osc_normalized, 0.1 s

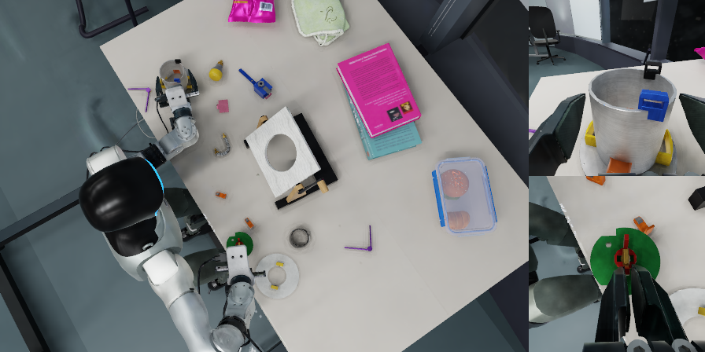R 147 -157 61, 31 64 -70, 90 -44 0, 3. L 242 361 64, 30 95 1, 95 -30 -1, 82. Camera 157 -260 1229, 12 20 -97, 85 -53 0

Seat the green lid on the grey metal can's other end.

[0.000, 0.000, 0.000, 0.000, 0.000, 0.000, 1.00, 0.004, 0.020, 0.000, 0.000, 0.000, 0.000, -1.00]
